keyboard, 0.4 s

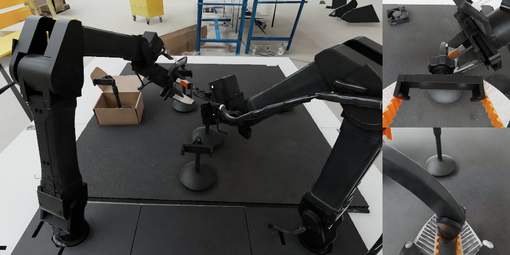R 61 425 585, -25 54 81, 96 3 28, 16. L -5 354 587, 83 55 -2, -3 2 -100, 73. Camera 561, 0 65 76, 100 0 0

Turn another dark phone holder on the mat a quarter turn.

R> f2 s1 x7 L> f2 x15
